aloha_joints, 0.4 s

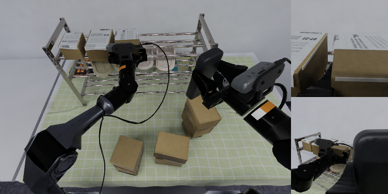R joints 31 51 -61 6 13 -5, 266 -133 479, 84 54 1, 54 -84 -1, 62. L joints -38 107 -89 -72 -42 67, 521 90 358, 100 5 0, 5 -100 2, 87. Camera -5 7 749, 58 3 -82, 0 -100 -3
[-0.665, 1.862, -1.556, -1.256, -0.728, 1.167, 0.87, 0.546, 0.893, -1.072, 0.100, 0.219, -0.082, 0.62]

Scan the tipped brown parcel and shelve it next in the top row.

[-0.655, 1.887, -1.558, -1.205, -0.688, 1.131, 0.69, 0.537, 0.896, -1.069, 0.107, 0.221, -0.089, 0.21]
